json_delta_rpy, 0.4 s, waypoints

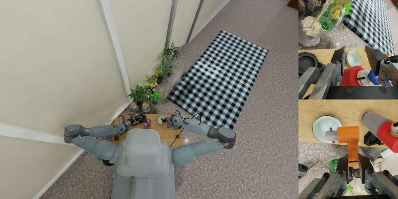R 350 -176 299, 25 35 -90, -33 91 26, 16. L 387 38 337, 60 -64 -49, -26 -73 63, 35. Camera -4 -20 1557, 42 -1 -91, 2 -100 2

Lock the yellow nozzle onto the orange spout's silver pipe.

{"right": {"position": {"x": 89.2, "y": 48.0, "z": 62.8}, "rotation": {"roll": 12.4, "pitch": 7.1, "yaw": -22.5}, "grip": 0.00}, "left": {"position": {"x": 0.3, "y": 1.0, "z": -1.6}, "rotation": {"roll": 0.1, "pitch": 0.1, "yaw": 0.0}}}
